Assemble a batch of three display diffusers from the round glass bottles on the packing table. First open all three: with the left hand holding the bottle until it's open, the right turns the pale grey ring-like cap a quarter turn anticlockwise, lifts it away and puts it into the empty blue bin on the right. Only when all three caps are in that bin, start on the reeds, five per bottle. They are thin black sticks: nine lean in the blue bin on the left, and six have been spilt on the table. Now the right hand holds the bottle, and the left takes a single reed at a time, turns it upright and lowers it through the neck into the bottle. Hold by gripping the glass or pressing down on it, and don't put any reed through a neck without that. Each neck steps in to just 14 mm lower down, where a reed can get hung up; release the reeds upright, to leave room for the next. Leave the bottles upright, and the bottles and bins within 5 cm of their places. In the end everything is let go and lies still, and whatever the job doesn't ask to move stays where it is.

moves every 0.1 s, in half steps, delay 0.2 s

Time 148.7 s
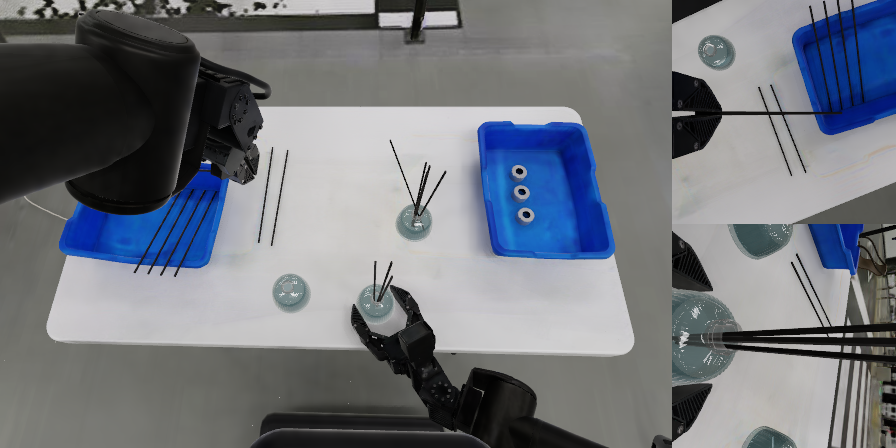C567 R511711299460542581590500544080e604646211 L468633331496598517536485592003e444525249

L600458491480458466498
L579472456482466462498e451504509
L566482433487474458498e412498496
L556500398489484456498
L549510381495490457498
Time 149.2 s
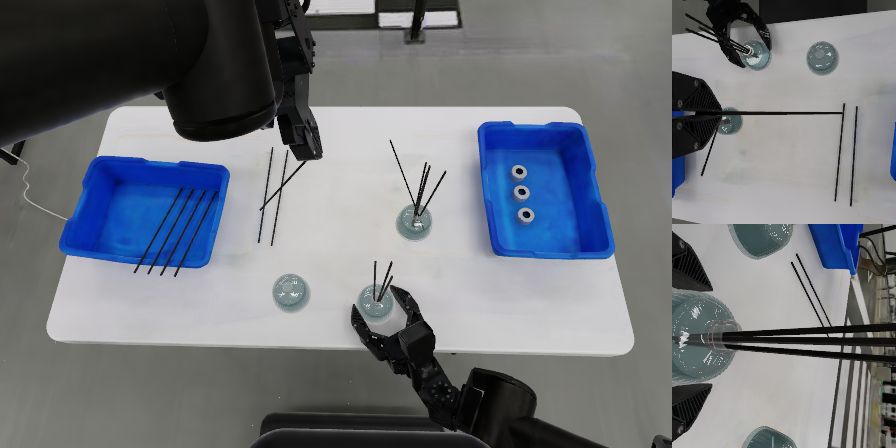C567 R511711299460542581590500544080e604646211 L491624325526597503498498600003e437529255

L547524368499496458498e373514466
L547536364501502458498e374534478
L556540396500504468498
L558538432500504478498
L544526471501504488498
